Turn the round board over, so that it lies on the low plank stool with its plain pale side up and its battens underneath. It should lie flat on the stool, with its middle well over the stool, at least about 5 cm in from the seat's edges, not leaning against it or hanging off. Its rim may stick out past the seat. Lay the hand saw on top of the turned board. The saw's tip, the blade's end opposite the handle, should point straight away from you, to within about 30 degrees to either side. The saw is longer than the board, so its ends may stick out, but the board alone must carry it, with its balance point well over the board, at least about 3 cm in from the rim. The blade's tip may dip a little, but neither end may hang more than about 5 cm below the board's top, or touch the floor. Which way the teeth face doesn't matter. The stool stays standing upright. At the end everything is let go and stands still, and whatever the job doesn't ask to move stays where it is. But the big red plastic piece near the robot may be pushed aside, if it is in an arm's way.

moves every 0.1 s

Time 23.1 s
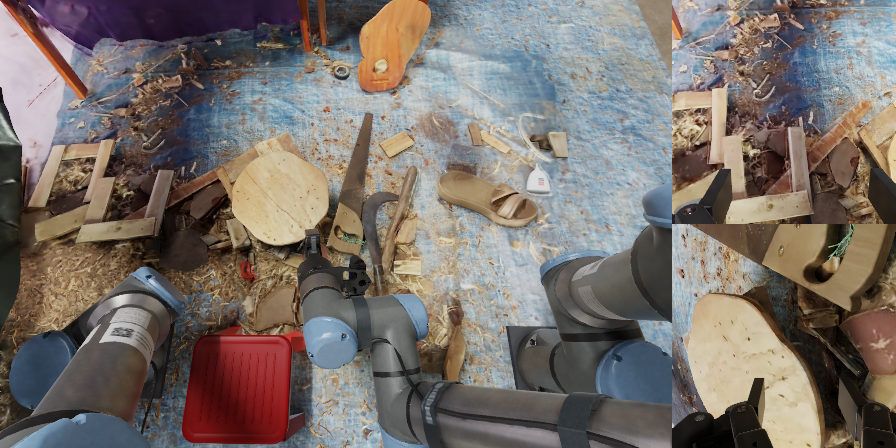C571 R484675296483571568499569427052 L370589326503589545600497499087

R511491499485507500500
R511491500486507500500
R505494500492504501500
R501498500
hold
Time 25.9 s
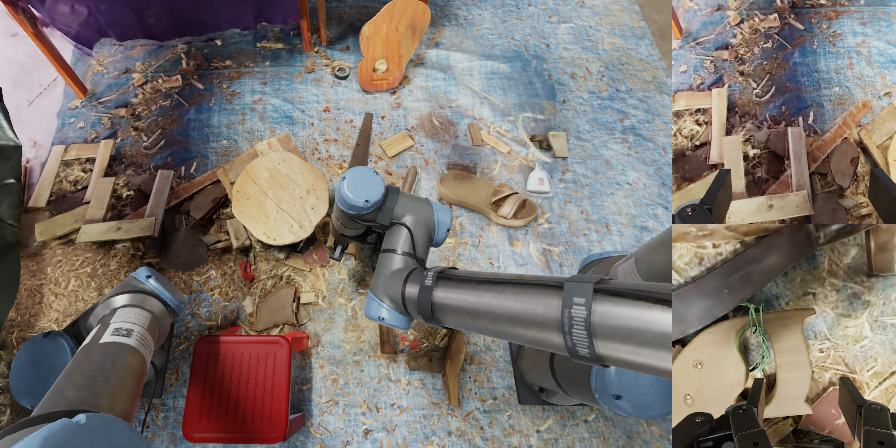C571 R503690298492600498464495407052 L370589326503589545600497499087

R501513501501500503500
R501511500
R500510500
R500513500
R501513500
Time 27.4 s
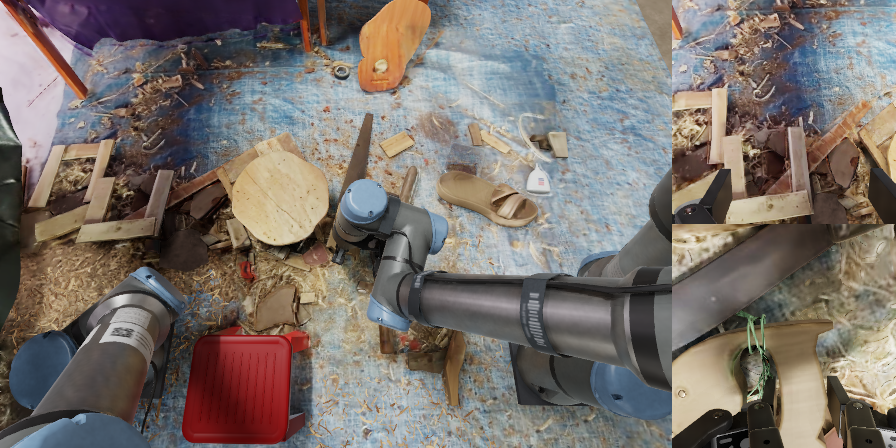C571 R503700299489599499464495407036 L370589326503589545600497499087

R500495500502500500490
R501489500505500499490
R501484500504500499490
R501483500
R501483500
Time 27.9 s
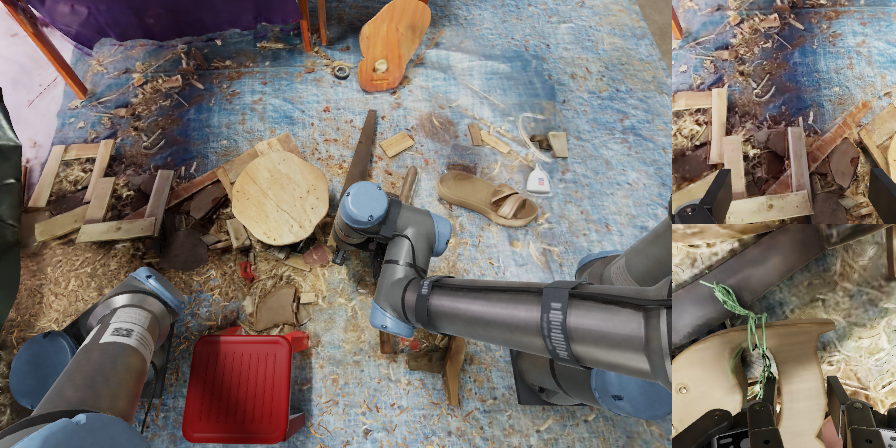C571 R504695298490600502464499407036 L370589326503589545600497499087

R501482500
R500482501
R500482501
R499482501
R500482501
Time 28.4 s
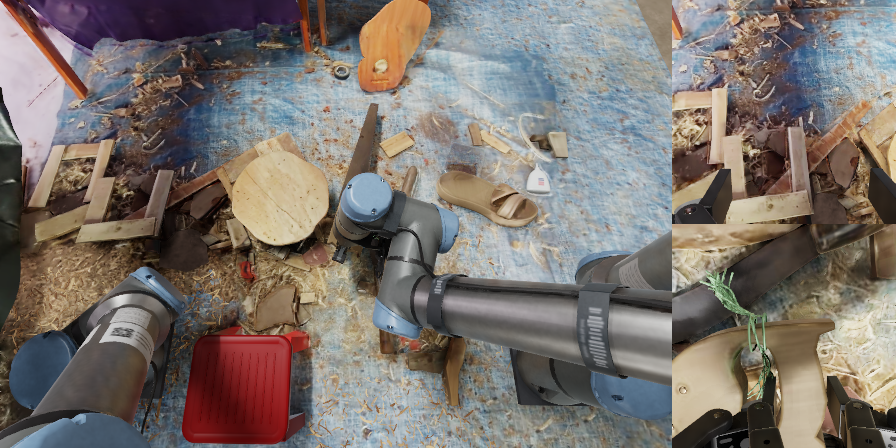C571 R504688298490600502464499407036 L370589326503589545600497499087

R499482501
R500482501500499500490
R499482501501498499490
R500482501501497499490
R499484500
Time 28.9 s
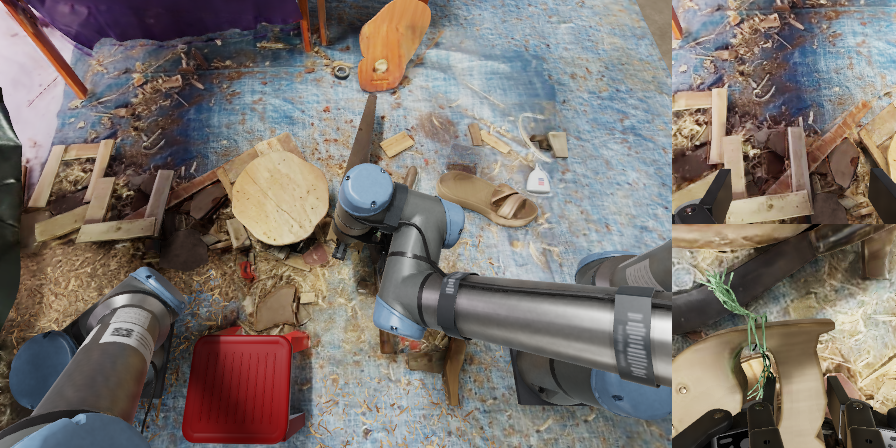C571 R504681299492600503466500406036 L370589326503589545600497499087

R499484500500498500490
R499483500500498499490
R499481501500497499490
R500482501500497499490
R499485501
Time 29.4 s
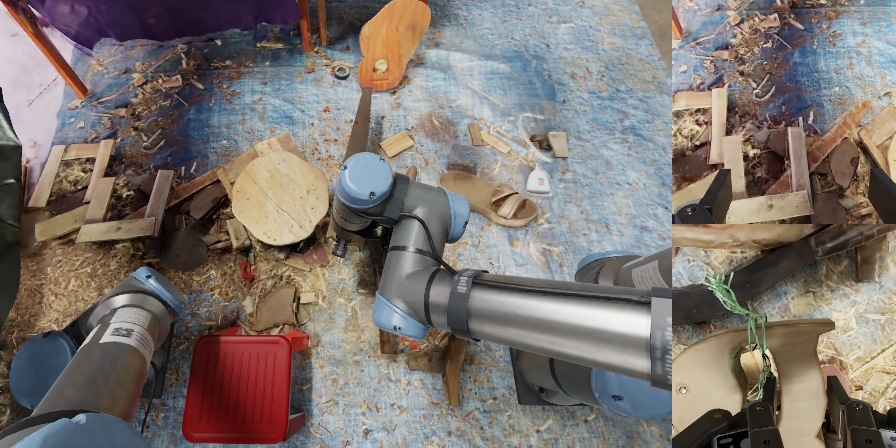C571 R504674298493600502470500405036 L370589326503589545600497499087

R500490500
R500495500
R500498500
hold
hold
R490499501501499500490
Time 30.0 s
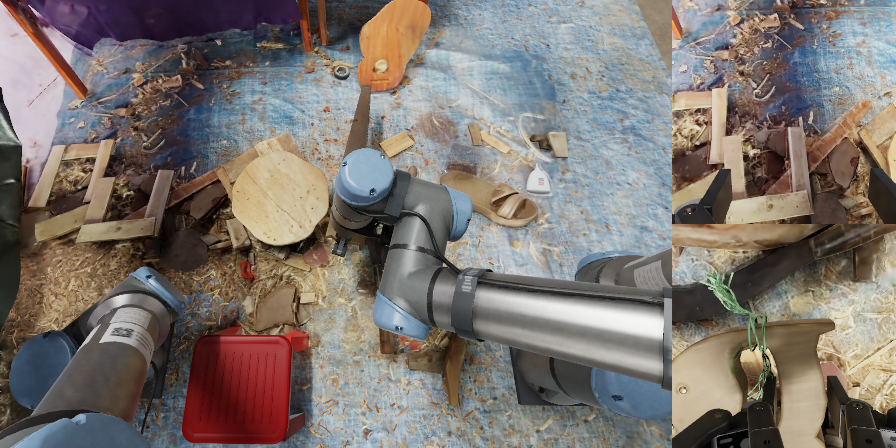C571 R504672298493600502471500404036 L370589326503589545600497499087

R464498503501497500490
R431498504501494501490
R408501502501492501490
R403505498501492501490
R415508496502493501490
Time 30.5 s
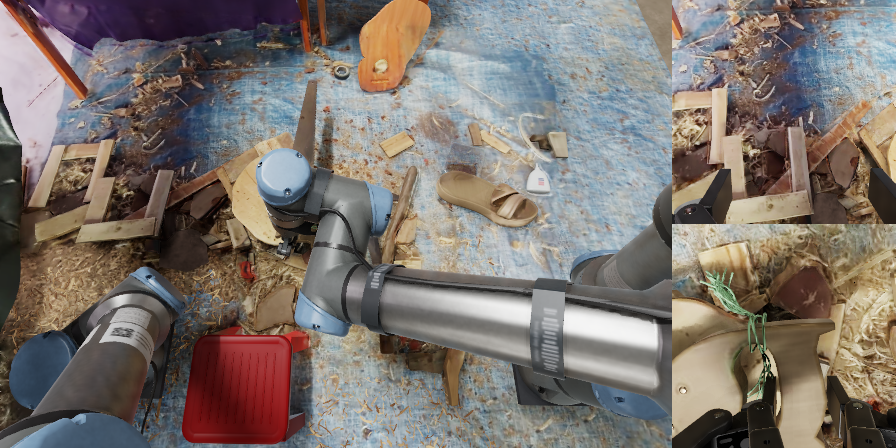C571 R475671299491600503479501402036 L370589326503589545600497499087

R442508496501495501490
R474505498501497500490
R493502499
hold
hold
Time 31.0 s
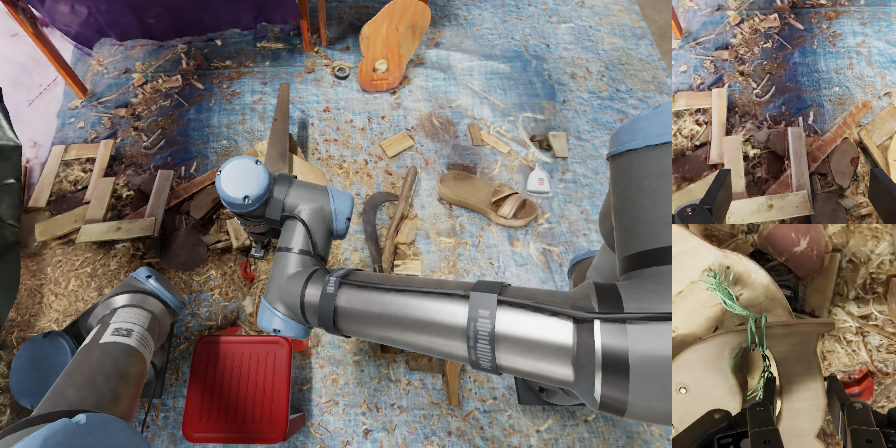C571 R461673298491599504483502401036 L370589326503589545600497499087

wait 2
R499506500
R499512500
R499512500
R501510500
R501507500
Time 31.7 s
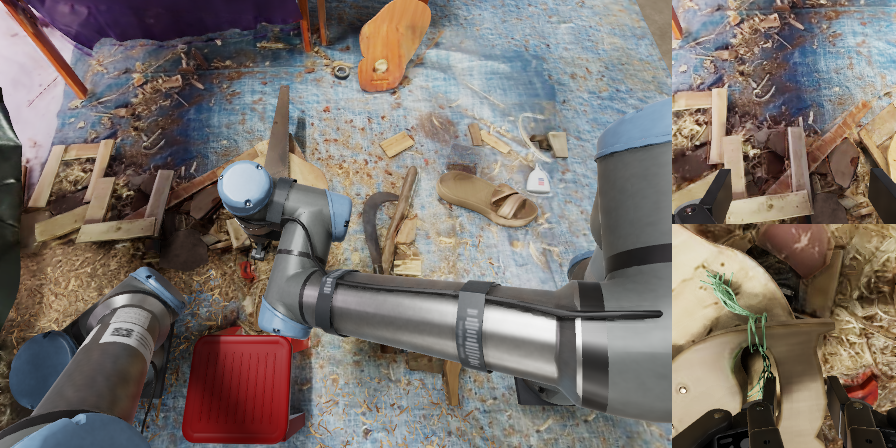C571 R460677298491599504483502401036 L370589326503589545600497499087

R501507500
R500505500
R500503500500500500515
R501502500500500500514
R501501500500500500514
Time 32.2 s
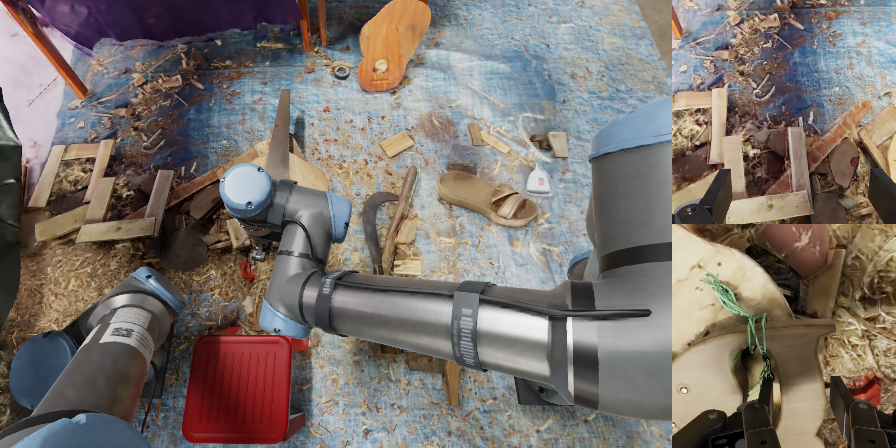C571 R460678298491599504483502401045 L370589326503589545600497499087

R501501500500500500509
R500498500
R500496500
R501490500
R500485500
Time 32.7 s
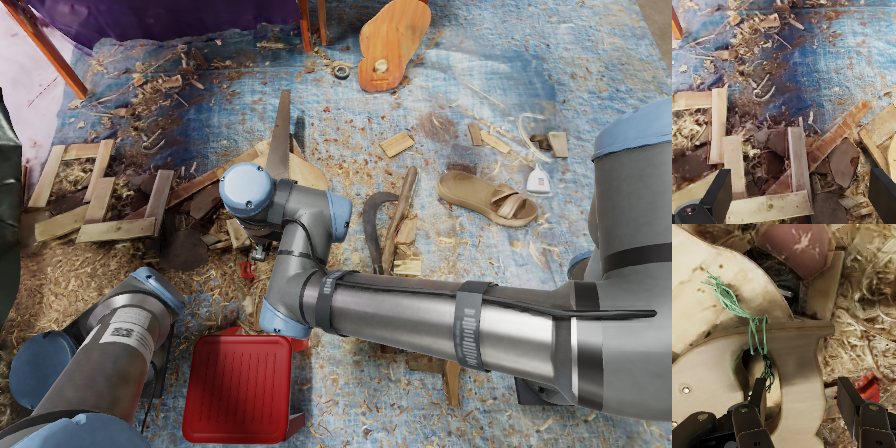C571 R460678298491599504483502401050 L370589326503589545600497499087

R500481500
R499482500
R500482500
R500482500500500500538
R500482500500500500538
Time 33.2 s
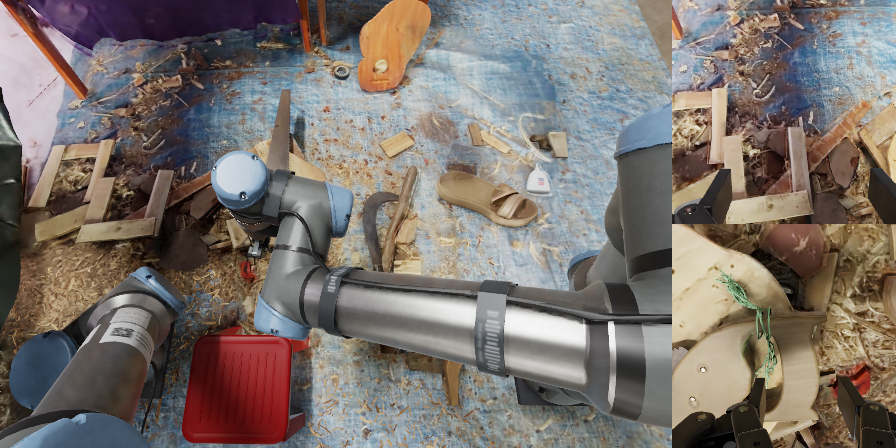C571 R461669298491600504483502401057 L370589326503589545600497499087

R499482500500500501537
R500482500500500501525
R500481500500500500513
R500482500
R500488500
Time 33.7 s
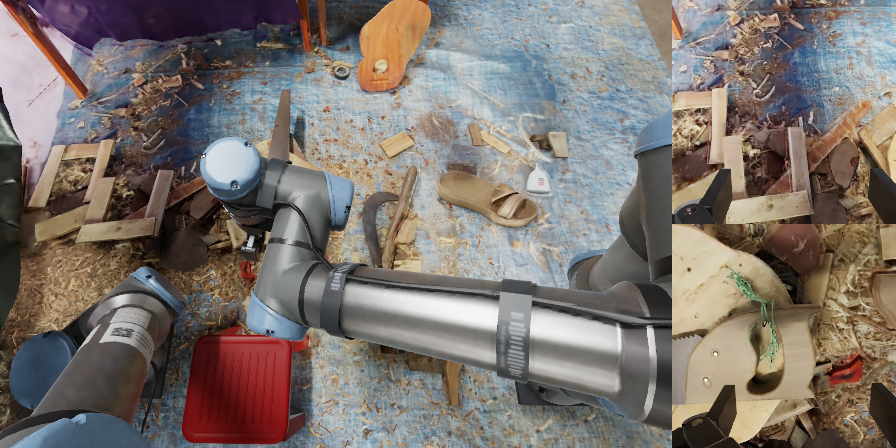C571 R460662298491600504483502401087 L370589326503589545600497499087

R500495500
hold
hold
hold
hold
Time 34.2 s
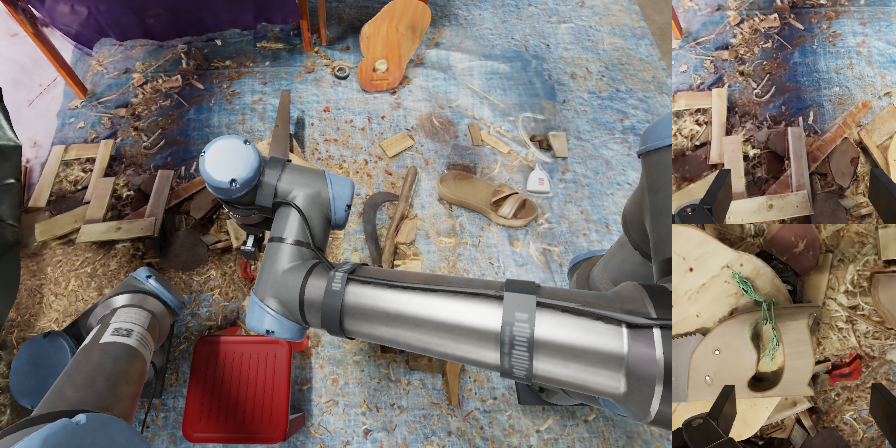C571 R460662298491600504483502401087 L370589326503589545600497499087

hold
hold
hold
hold
hold
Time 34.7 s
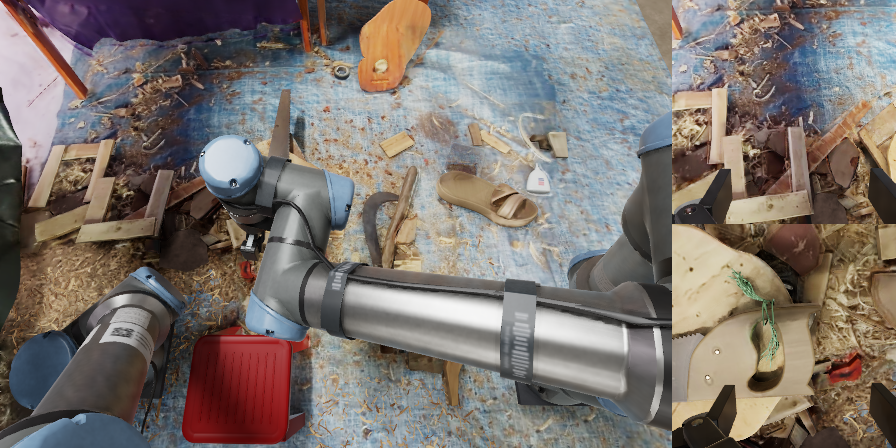C571 R460661298491599504483502401087 L370589326503589545600497499087

hold
hold
hold
hold
hold
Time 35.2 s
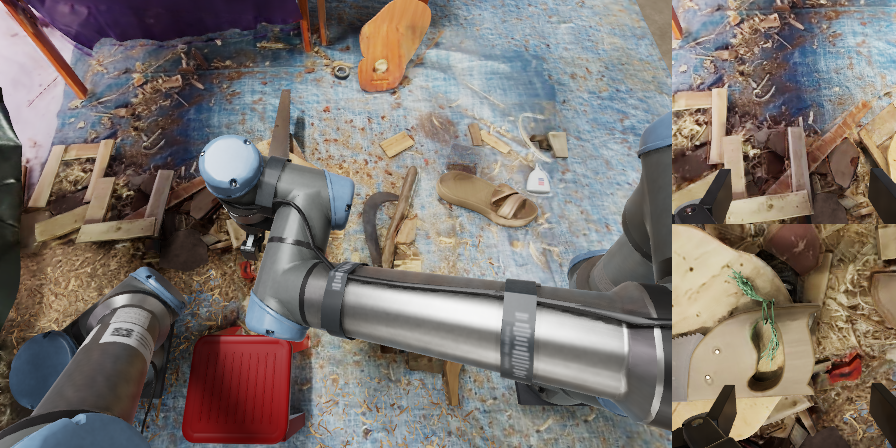C571 R460661298491599504483502401087 L370589326503589545600497499087

done
